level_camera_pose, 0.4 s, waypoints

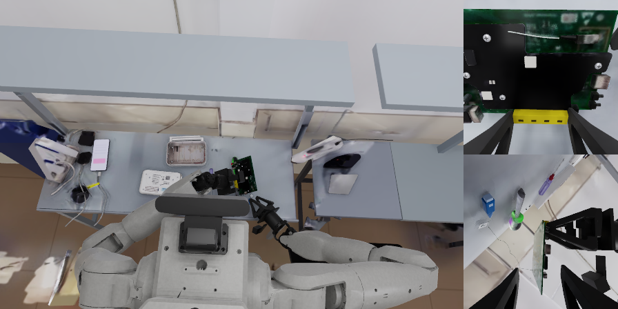R 122 1284 327, -61 19 77, -63 -70 -33, 43. L 40 1292 405, 61 77 21, 17 14 -98, 55. Camera 1372, 2 92 38, 100 -2 0
R531821332439519577437430467043 L510823351561577521517514402055

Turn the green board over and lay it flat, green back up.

R525821340439518577437431466000 L509830346563570534547501412014
